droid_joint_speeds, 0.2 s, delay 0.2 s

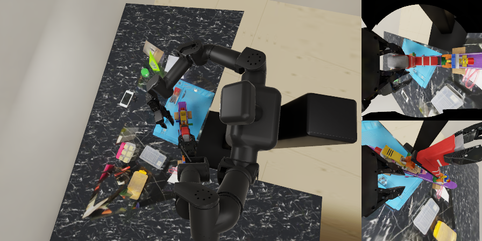R joints -68 -26 84 -86 -19 24 76, 363 46 122, -45 37 -81, 81 55 -20, 40. L joints 20 154 -3 -156 -90 10 -7, 237 105 236, 17 -50 -85, 95 30 2, 46. Camera 245 211 1259, 4 -19 -98, -98 -21 0

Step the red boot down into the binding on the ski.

[0.00, 0.00, 0.00, 0.00, 0.00, 0.00, 0.00, 0.62, 0.10, -0.07, -0.07, 0.06, -0.15, 0.03, -0.01, 1.00]
